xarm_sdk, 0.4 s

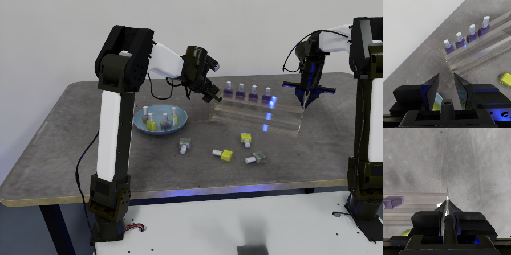R 417 -314 79, 17 -8 -98, -46 -89 0, 4. L 462 20 125, 66 -41 -63, -70 -63 -33, 33. Camera -478 156 581, 84 -7 -53, -9 -100 -1
right.set_servo_cartesian([416.8, -314.1, 79.3, -179.8, -10.9, -27.3])
right.set_gripper_position(37)
left.set_servo_cartesian([462.3, 20.4, 124.8, -152.2, -44.9, -68.1])
left.set_gripper_position(322)

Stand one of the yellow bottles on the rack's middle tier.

right.set_servo_cartesian([416.8, -314.1, 79.4, -179.8, -11.0, -27.2])
right.set_gripper_position(0)
left.set_servo_cartesian([460.9, 71.2, 119.4, -155.0, -37.8, -73.4])
left.set_gripper_position(323)
